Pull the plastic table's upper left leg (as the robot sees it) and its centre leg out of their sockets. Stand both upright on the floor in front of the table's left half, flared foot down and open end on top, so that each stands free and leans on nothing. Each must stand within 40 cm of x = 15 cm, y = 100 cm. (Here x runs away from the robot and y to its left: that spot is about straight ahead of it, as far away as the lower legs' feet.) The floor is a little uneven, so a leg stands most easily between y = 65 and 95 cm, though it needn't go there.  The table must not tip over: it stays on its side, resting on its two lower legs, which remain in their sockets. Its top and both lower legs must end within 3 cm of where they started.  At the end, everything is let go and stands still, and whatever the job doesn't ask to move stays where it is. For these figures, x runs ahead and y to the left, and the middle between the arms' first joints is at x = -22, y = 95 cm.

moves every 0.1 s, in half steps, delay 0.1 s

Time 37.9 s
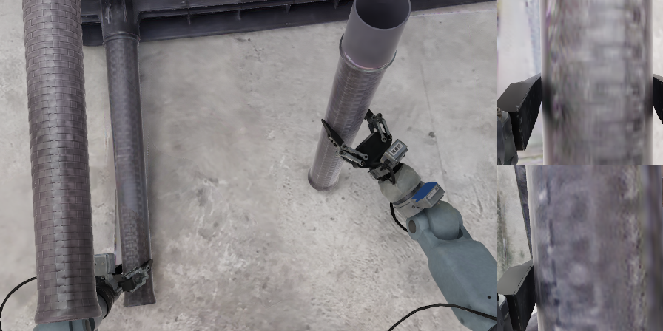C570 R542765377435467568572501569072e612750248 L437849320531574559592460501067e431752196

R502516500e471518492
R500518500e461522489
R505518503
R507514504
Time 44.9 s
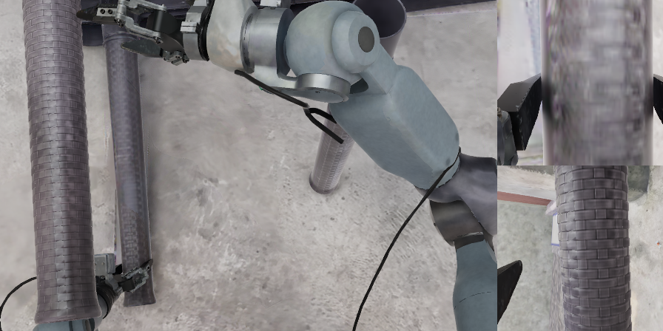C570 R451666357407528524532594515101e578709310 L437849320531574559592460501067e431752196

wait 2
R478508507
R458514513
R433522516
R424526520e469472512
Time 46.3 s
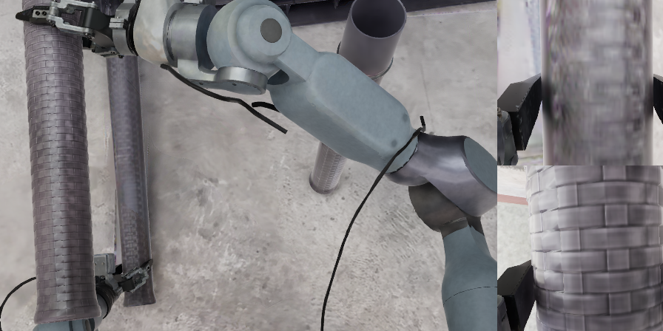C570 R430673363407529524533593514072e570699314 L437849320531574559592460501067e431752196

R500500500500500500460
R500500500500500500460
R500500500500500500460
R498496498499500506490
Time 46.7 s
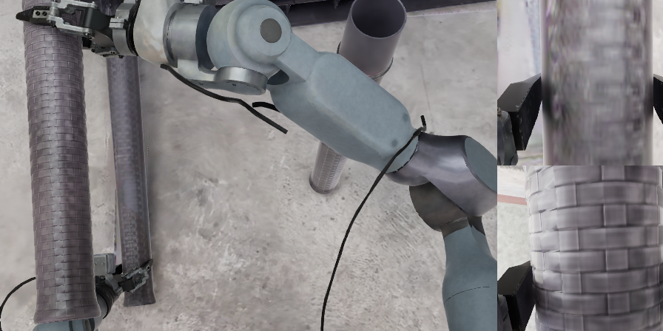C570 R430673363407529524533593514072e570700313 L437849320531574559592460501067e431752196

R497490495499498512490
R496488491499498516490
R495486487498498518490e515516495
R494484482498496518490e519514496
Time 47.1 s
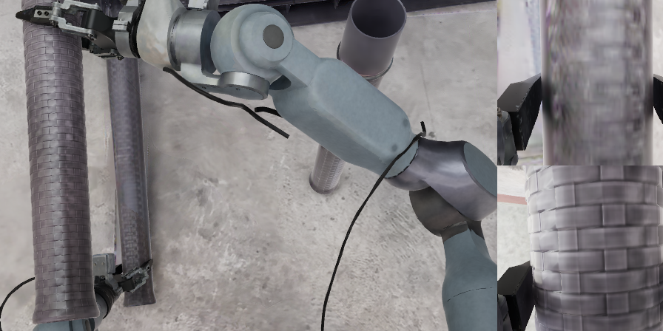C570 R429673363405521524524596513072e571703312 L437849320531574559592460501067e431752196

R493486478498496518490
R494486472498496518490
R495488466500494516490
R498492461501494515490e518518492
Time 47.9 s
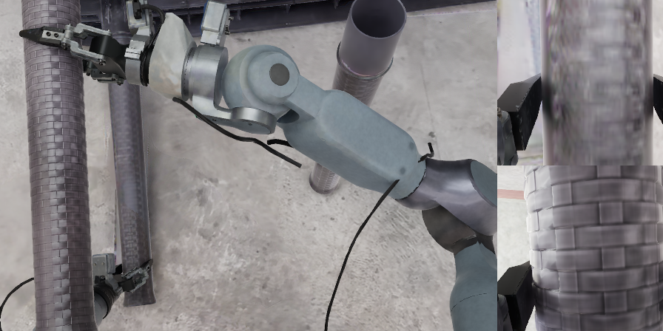C570 R429673355402505521507599511072e577712309 L437849320531574559592460501067e431752196

R507500438502498509490
R507510430505498507490
R507520432507498504490e532520485
R506528438510498502490e534514487
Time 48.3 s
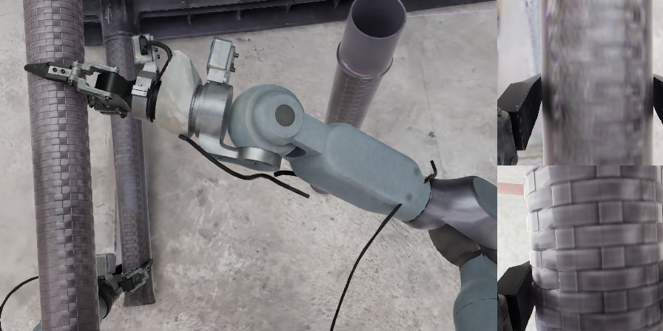C570 R431676344402500521503599514072e581718305 L437849320531574559592460501067e431752196

R505532448512498503490
R503528458511498505490
R503520466509498504490
R503508478507498504490e517500498
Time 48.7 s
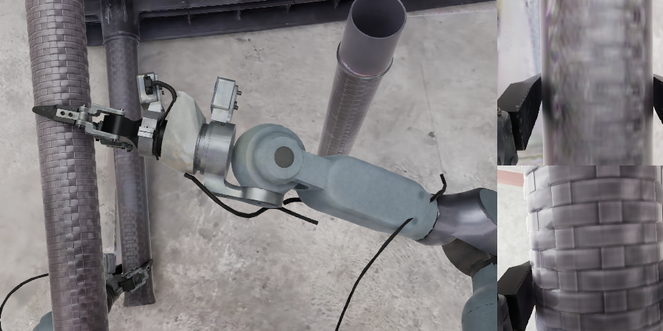C570 R432684335402498520503598521072e586722302 L437849320531574559592460501067e431752196

R501502484505500503490e514492501
R502494492
R500486492
R501482496
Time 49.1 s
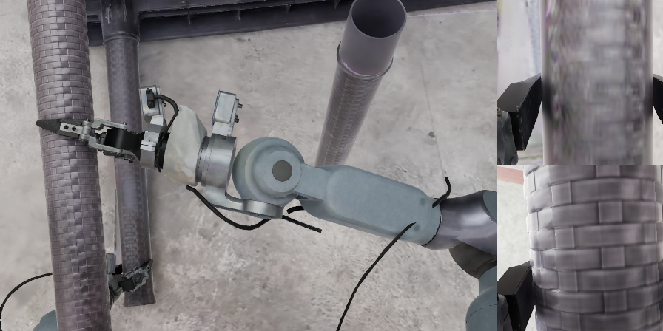C570 R432687333402498521503597523072e589722301 L437849320531574559592460501067e431752196

R501482496
R501482496
R501482496
R501486496
R502490498
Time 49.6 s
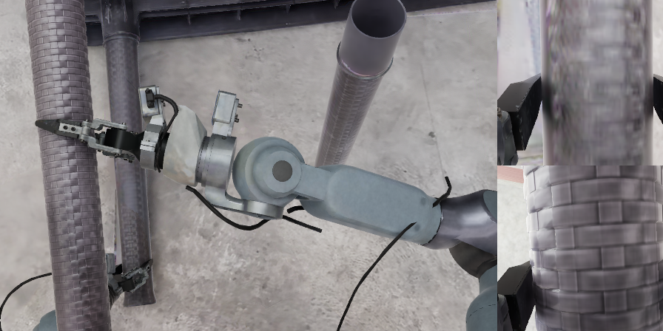C570 R432686333402497520502597523072e589722302 L437849320531574559592460501067e431752196

R502494500
hold
hold
hold
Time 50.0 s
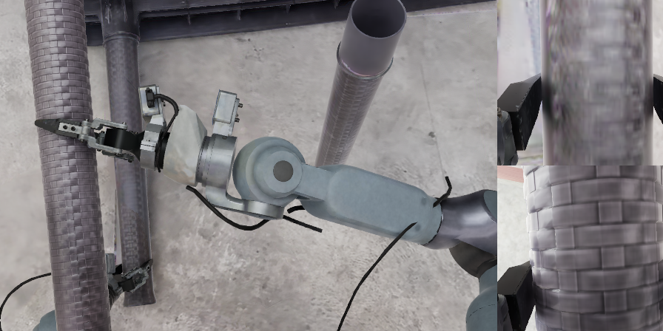C570 R432685333402496520501597524072e590722301 L437849320531574559592460501067e431752196

R513514497506500499490
R526526492515502499490
R546552486521506498490
R557564482527506498490
R573576483533508497490
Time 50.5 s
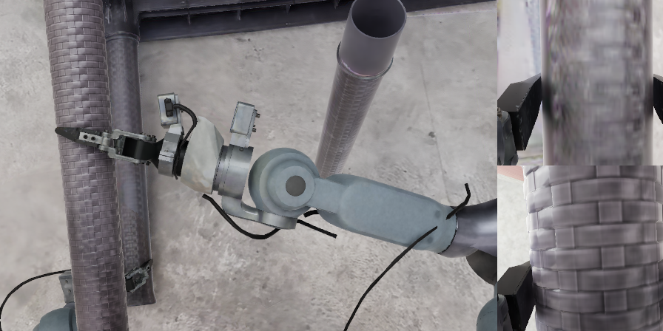C570 R441692332403493523503592539072e599724296 L437849320531574559592460501067e431752196

R583582486537510498490
R589586487535510498490e589522423
R591588487536510496490e581518420
R592584490536512496490
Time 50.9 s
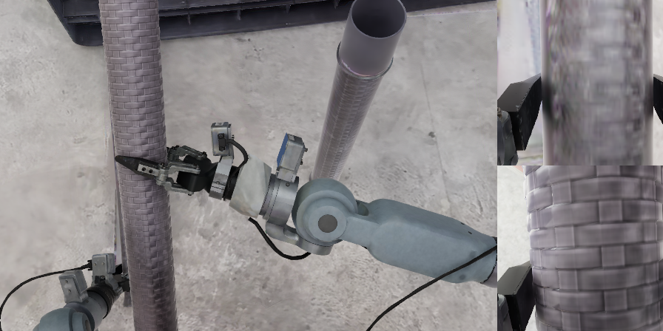C570 R456705331405487527507578562072e615726285 L437849320531574559592460501067e431752196

R593582494537512498490
R592586492538510496490
R593590496536512494490
R595592498536512494490e546500430
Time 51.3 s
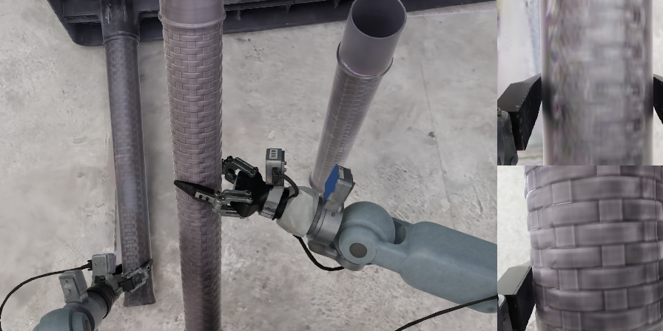C570 R476719330407480529514556582072e629725272 L437849320531574559592460501067e431752196

R595590496536512494490e535504432
R598592501536514494490
R598592503536514494490
R592600500536514494490
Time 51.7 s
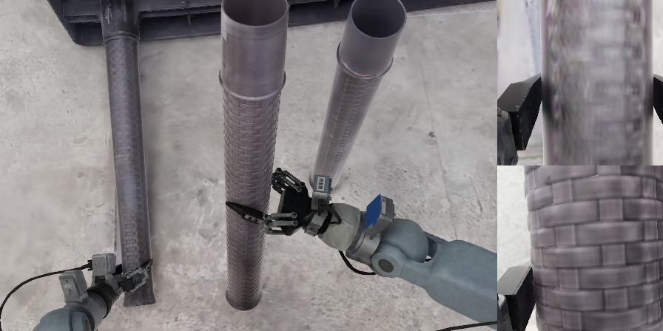C570 R497736328408473529522526594072e636725258 L437849320531574559592460501067e431752196

R592606500536514494490e496534442
R571604501526512493490e483550439
R556598508517514496490
R531572507511510498490
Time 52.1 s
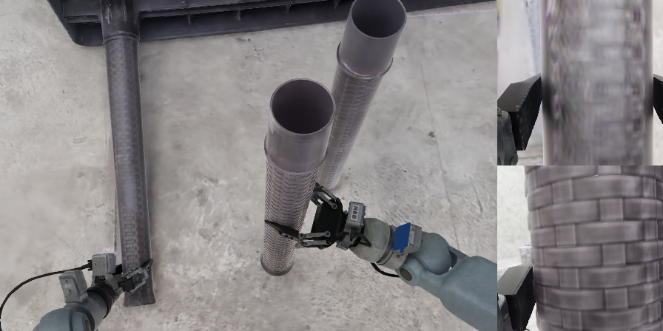C570 R511754326409470529529503596072e634731250 L437849320531574559592460501067e431752196

R518556504506506499490e466548458
R507526506e476534468
R507510508
R505502505
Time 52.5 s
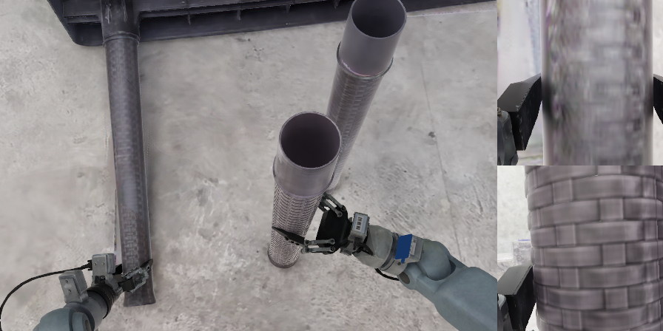C570 R513761327409470529531500595072e630737245 L437849320531574559592460501067e431752196

hold
hold
hold
hold
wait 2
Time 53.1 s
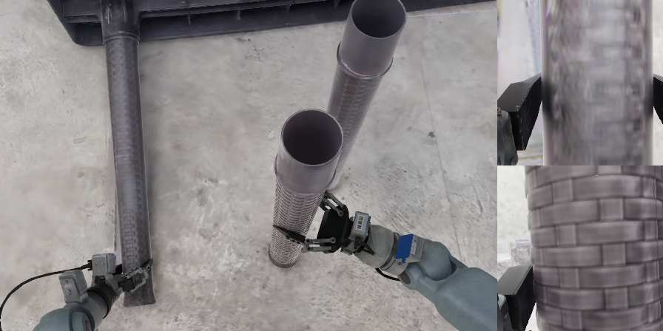C570 R513761327410470530532500595072e630738244 L437849320531574559592460501067e431752196

hold
R500506500
R500512500
R498516500e479524475
R500516500e474530468
R503516505
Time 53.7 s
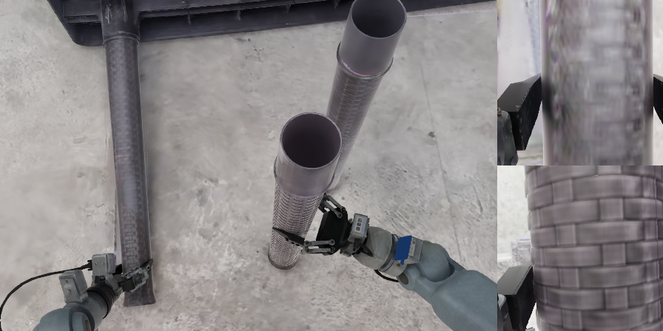C570 R513764326410469530531501595072e627740242 L437849320531574559592460501067e431752196

R503516505
R500516502e475524476
R500514500e468530468
R503516505
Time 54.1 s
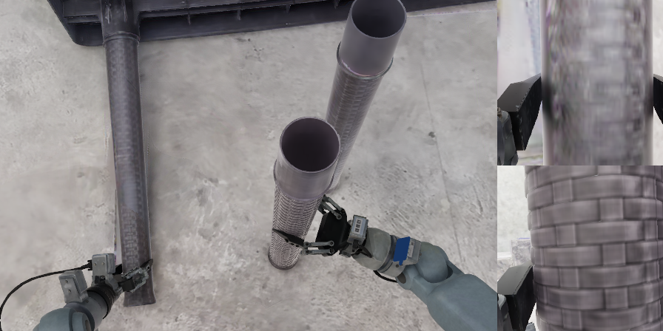C570 R513766326410469530531500595072e624744239 L437849320531574559592460501067e431752196

R503516505
R502516502e475520476
R500500500500500500490
R500500500
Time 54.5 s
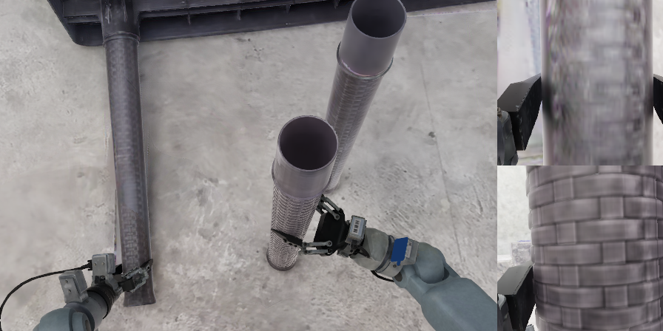C570 R512767327410468530532500595072e619748235 L437849320531574559592460501067e431752196

hold
R497502497
hold
Re509492514
R498502500500498500531 L500500500500500500535
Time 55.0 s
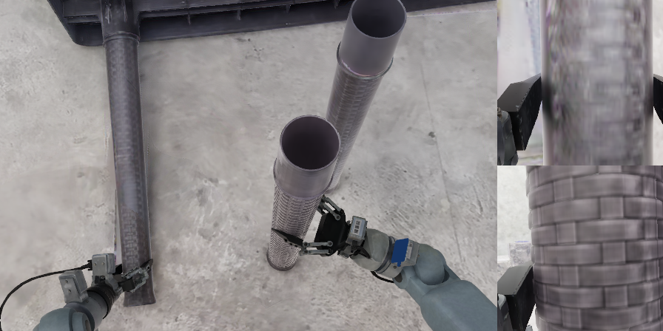C570 R513767327410468531532500595072e618748234 L437849320531574559592460501067e431752196

R497504497500496498531e477516485 L500500500500500500535
R498504500500498498528e474518478 L500500500500500500531
R503508503498502500511 L498500502500500500513
R502506500
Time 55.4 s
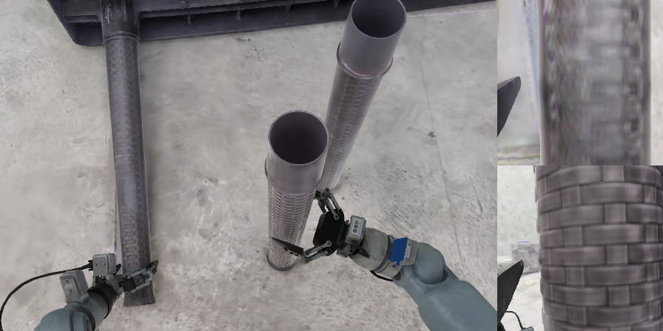C570 R512766327410468529531500595101e616750233 L437849320532574559592460501100e431752196

R500504498
hold
hold
hold
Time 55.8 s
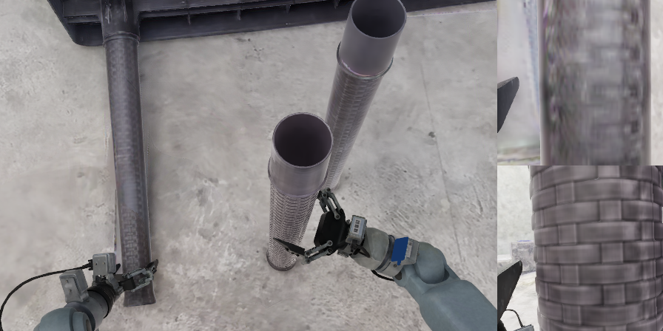C570 R512767327410468529531499595101e617749233 L437849320532574559592460501100e431752197

hold
hold
hold
R511500496 L495490493
R522500493 L493482486
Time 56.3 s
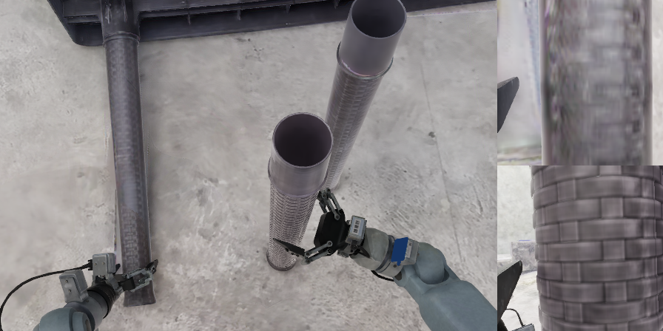C570 R512767326410468529531500595101e616750231 L437849319532575559592460501100e431751195

R548500486e501500466 L484462472
R565498482e500500453 L480448461
R585498478 L472432449e460450438
R596496474 L471422445e454438430
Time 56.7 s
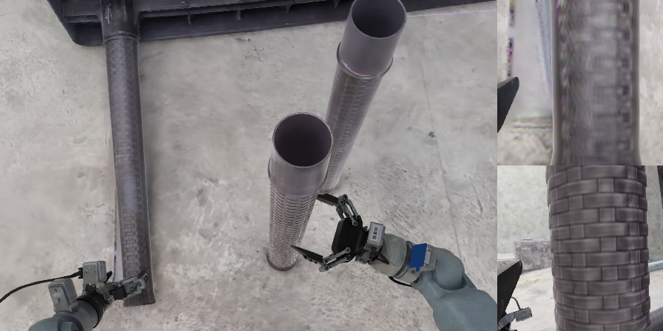C570 R522767323410468529530500595101e617749226 L433842313532574559591460502100e428748189

R592500473e521482460 L469428444
R581502475e509490461 L476434450
R559500484 L485452464
R541502491 L489466477e466456476
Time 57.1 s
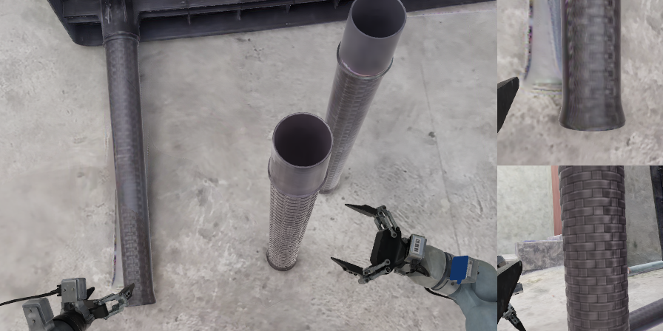C570 R540767317410468529531500595101e622745219 L427828302531575559592460502100e421737177

R519500496 L496484491e469468491
R508500500e495502495 L499496494
Re493504496 L507500497
hold
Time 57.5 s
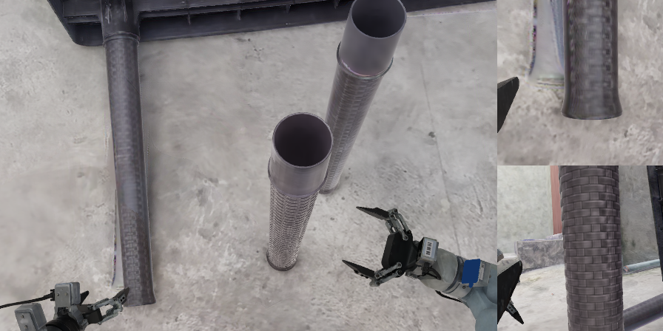C570 R543767317410468529531500595101e622745218 L426826301532575559592460501100e418733175

hold
hold
hold
hold
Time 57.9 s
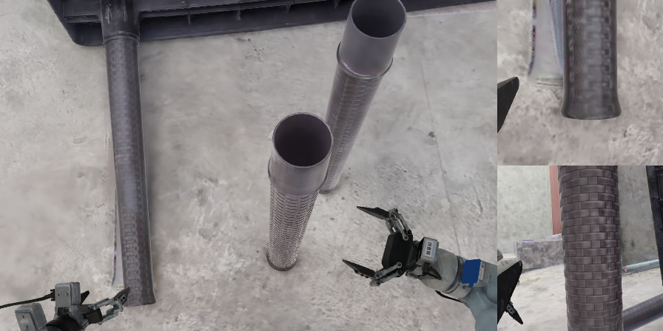C570 R543767317410468529531500595101e622745218 L427826301532574559592460501100e418733175

hold
hold
hold
hold
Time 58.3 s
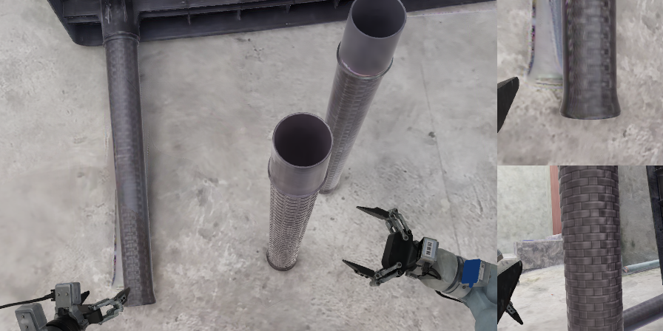C570 R543767317410468529531500595101e622745218 L427826301532574559592460501100e418733175

hold
hold
hold
hold
